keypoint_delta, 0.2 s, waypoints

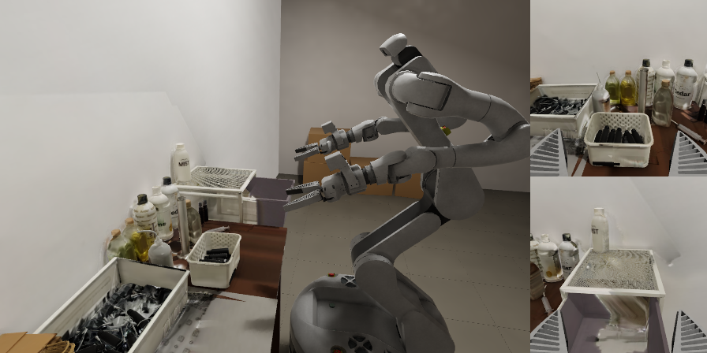R 148 428 1469, -92 37 11, 11 0 99, 119. L 73 421 942, -93 36 10, 12 2 99, 119. Camera 708, 0 34 94, 100 0 0

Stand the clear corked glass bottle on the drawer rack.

R498501499500499499500500499
